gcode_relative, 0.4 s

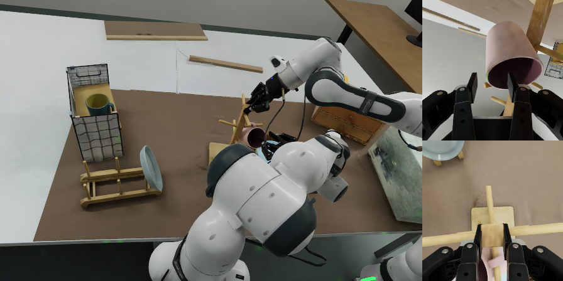R 522 180 310, 8 51 -85, 99 -16 -1, 26. L 473 84 212, 89 39 -26, -45 86 -23, 45. Camera -212 522 966, 64 -21 -74, -11 -98 18

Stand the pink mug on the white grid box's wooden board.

T1 G91 G1 X0.0 Y0.0 Z0.0 A0.0 B0.0 C0.0 S0.0
T2 G91 G1 X10.7 Y4.4 Z-2.7 A-0.2 B-0.1 C-0.1 S44.5
